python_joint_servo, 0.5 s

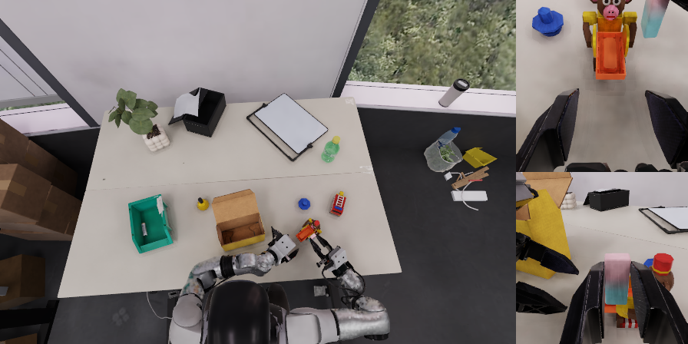R joints -13 -82 82 7 88 -76 31, 241 -228 108, 82 57 -4, 57 -82 -2, 19. L joints -51 8 -62 -6 -60 43 36, 237 -154 57, 46 -66 -59, -82 -57 0, 54. Camera 69 -32 1002, 43 -1 -90, -2 -100 0
right.servo_j([-0.234, -1.439, 1.425, 0.119, 1.530, -1.333, 0.549])
right.gripper.move(0.019)
left.servo_j([-0.897, 0.135, -1.085, -0.103, -1.054, 0.752, 0.633])
left.gripper.move(0.054)

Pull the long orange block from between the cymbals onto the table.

right.servo_j([-0.337, -1.395, 1.422, 0.144, 1.483, -1.231, 0.468])
right.gripper.move(0.000)
left.servo_j([-0.928, 0.065, -1.109, 0.067, -0.991, 0.678, 0.545])
left.gripper.move(0.055)
